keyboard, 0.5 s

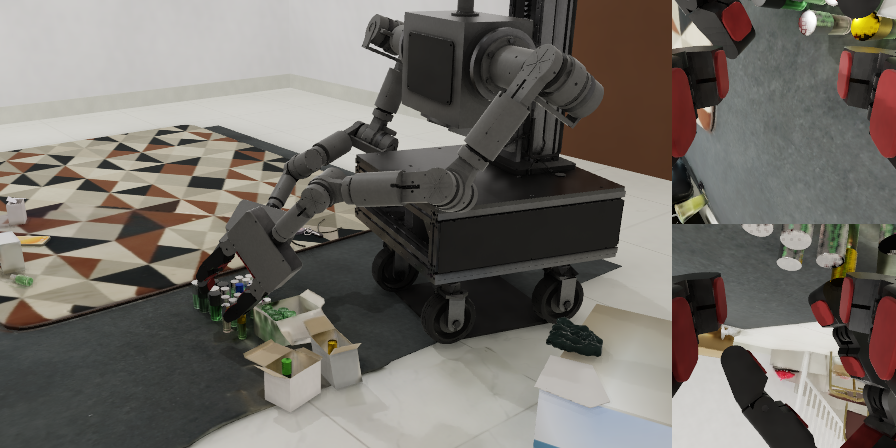R -286 838 1773, -36 52 -78, 93 16 -33, 106. L -297 821 1729, -56 71 42, 55 70 -45, 106. Camera 947, 0 34 94, 100 0 0

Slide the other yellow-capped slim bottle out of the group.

R> a1 f2 s1 L> d2 f2 w2 x1
